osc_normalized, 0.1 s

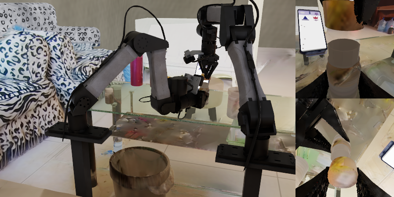R 414 -89 128, 6 2 -100, 92 38 6, 39. L 400 -81 45, 91 -41 -4, -41 -91 -1, 42. Camera -756 -209 412, 90 29 -32, 31 -95 0

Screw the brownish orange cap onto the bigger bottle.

[0.002, 0.000, 0.000, 0.000, 0.000, 0.000, 1.00, -0.001, -0.001, 0.004, 0.000, -0.007, -0.001, 1.00]
